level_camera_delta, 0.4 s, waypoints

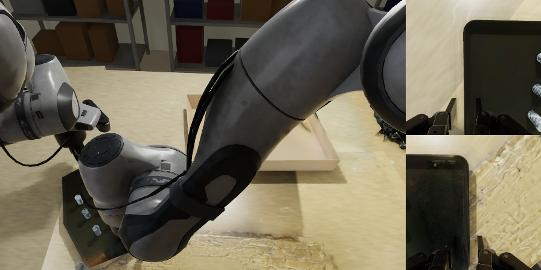R -154 686 307, 0 100 2, 64 1 -77, 31. L -345 685 543, 1 100 -2, 64 -3 -76, 30. Camera 706, 0 72 70, 100 0 0

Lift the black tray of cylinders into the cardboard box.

R499500498500500502501 L500499497500500500501
